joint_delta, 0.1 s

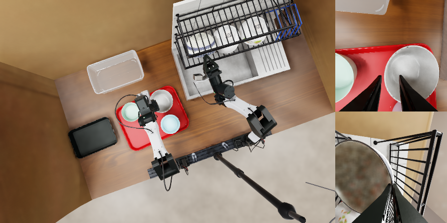R joints 21 110 60 79 10 -103, 497 -85 352, 87 15 47, -48 3 88, 5. L joints 5 101 71 -37 10 1, 405 250 108, 40 -15 -90, -2 -99 16, 31. Camera 267 185 1306, 5 -1 -100, -34 -94 -1

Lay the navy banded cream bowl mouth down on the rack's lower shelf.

R518476428481528515497 L500500500500500500501
